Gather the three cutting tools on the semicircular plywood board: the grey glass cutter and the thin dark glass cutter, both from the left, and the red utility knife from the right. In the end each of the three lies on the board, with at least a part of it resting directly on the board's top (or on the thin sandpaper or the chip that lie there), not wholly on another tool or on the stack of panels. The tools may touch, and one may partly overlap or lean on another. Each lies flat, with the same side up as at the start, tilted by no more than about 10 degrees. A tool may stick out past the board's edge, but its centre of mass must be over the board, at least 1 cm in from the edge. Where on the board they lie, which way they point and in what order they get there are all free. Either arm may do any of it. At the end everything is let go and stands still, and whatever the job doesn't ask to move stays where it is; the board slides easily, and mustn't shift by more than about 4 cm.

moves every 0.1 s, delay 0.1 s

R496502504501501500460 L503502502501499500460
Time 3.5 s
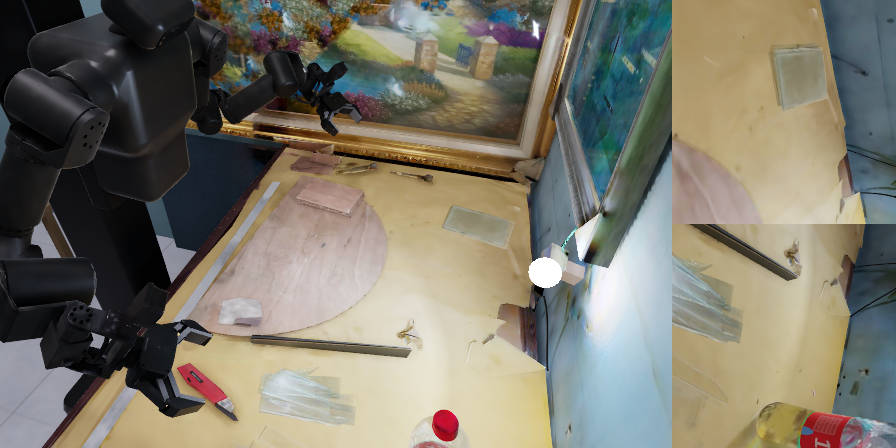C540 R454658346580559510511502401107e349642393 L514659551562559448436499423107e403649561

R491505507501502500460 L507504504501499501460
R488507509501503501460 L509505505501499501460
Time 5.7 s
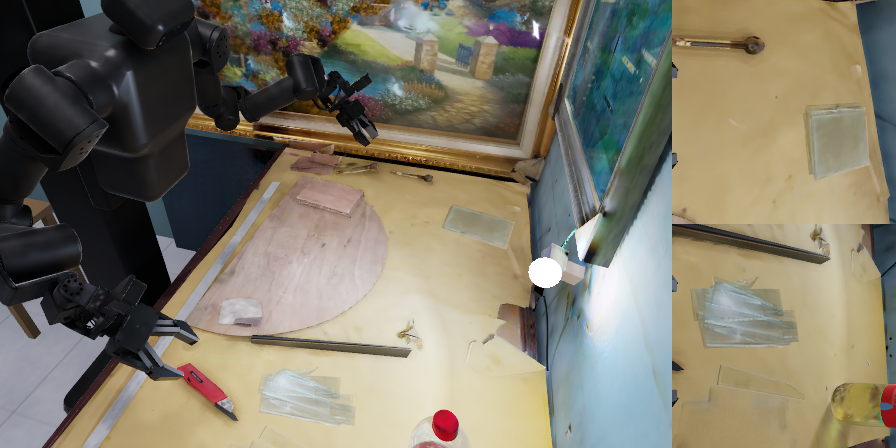C540 R435670361575565494482511402059e332637418 L530670561563570468450505413045e417647565

R490508509502505503500e486487504 L508507504502497502500
R490508507501503503500 L506506503502498501500
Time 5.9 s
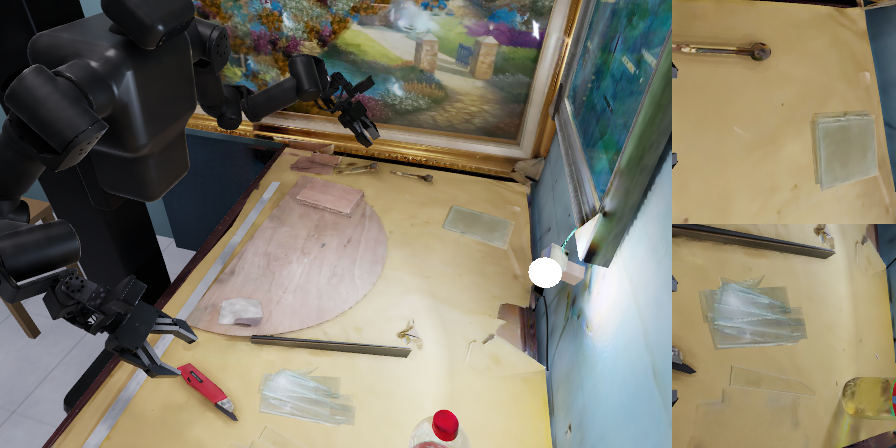C540 R433672363574567492478512403059e330636419 L531672562563572470452506412045e419647565

R492507507501503502500 L506506503502498502500
R491508508501504503500 L507507504502497503500
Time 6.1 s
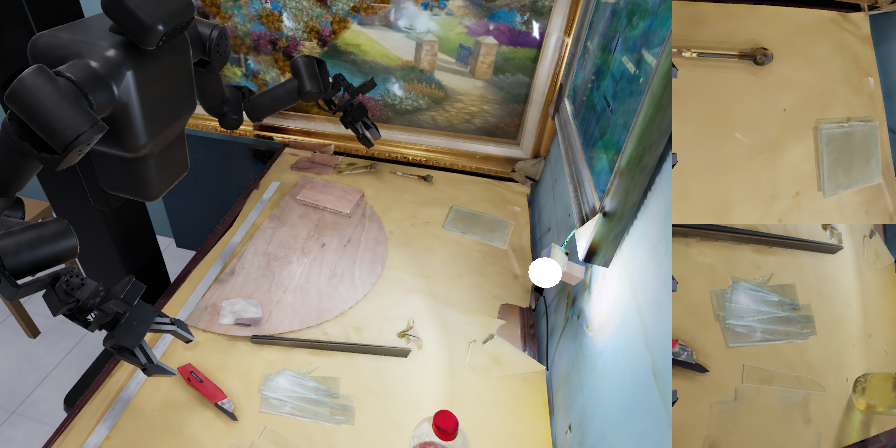C540 R431673364572568491476512404059e329634420 L532673562563573472453506412045e420647565

R490508509501504503500e487486503 L509507505503497502500
R490509509501504503500e485483500 L508508505503497502500
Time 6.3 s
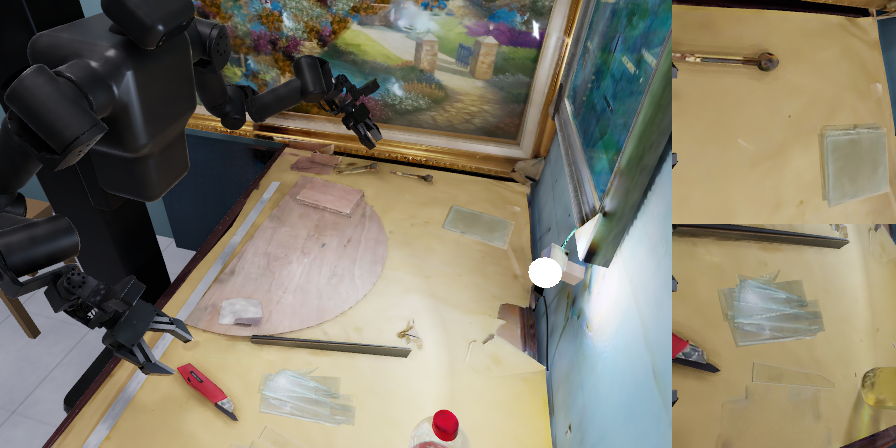C540 R430675366571569489472513405059e328633422 L534674563562574475455507411045e422647565

R490509507501503503500 L506506503502498502500
R492507508501503503500 L506506503502498502500
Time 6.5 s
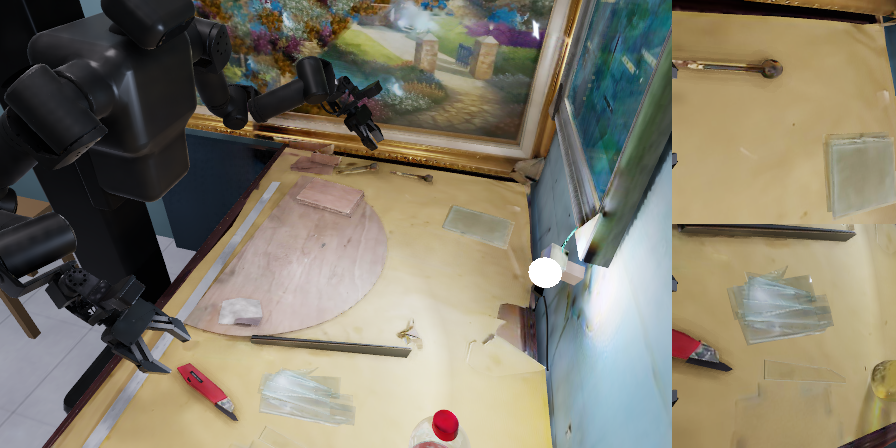C540 R428677367569571487469512406059e325630422 L535676564561576477457508410045e424646565

R492507508501503503500e490488501 L507507505502497502500
R490509509501503503500e488485498 L508508504502497502500
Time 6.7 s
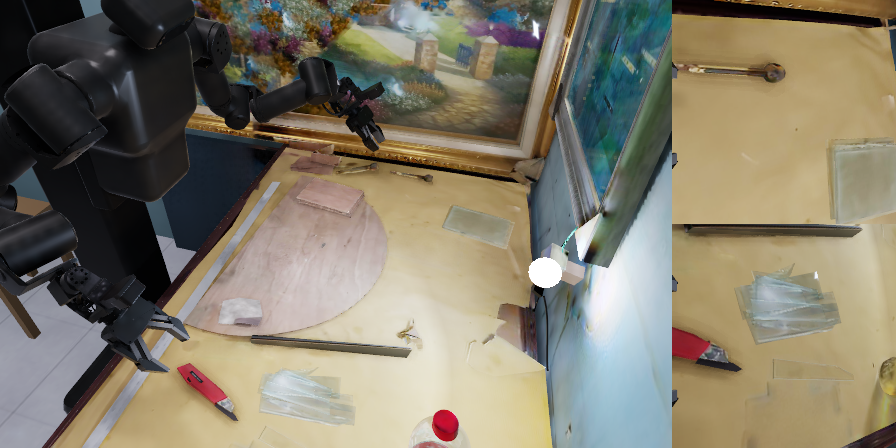C540 R427678368568572486468512406059e325630424 L536676565561577479458509410045e425646565

R488511508501503504500 L508507504502498502500
R492509508501503503500 L506506503502498502500
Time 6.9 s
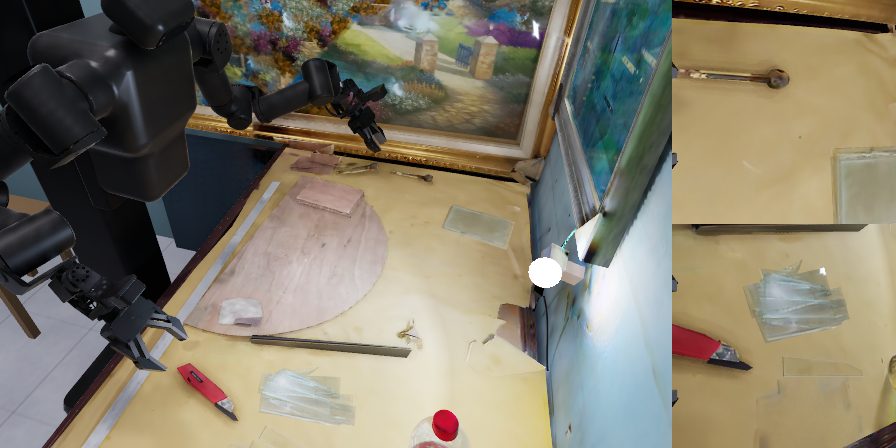C540 R424680370565574484464512407059e322627423 L538678566560578482460509409045e427646565

R493507508501503502500e492488497 L505506504502498502500
R492507507501503502500e489485493 L506506503502498502500
